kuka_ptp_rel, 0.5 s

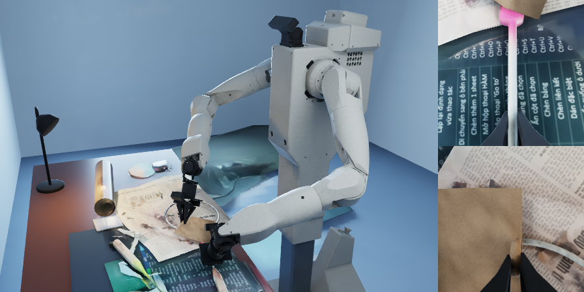R joints -63 -22 95 82 -89 -38 -22, 602 124 53, 32 39 -86, 72 -70 -5, 9. L joints 24 47 -32 -67 -3 -12 76, 577 362 16, -1 -58 -81, -99 10 -6, 8. Torso joints -135. Base. Camera 998 1550 900, -33 -88 -34, -93 36 0

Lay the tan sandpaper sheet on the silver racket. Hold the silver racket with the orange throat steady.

R: PTP_REL {A1 0.94, A2 0.07, A3 -0.88, A4 -1.20, A5 1.53, A6 -0.49, A7 1.46}
R: GRIP(0.0)
L: GRIP(0.0)
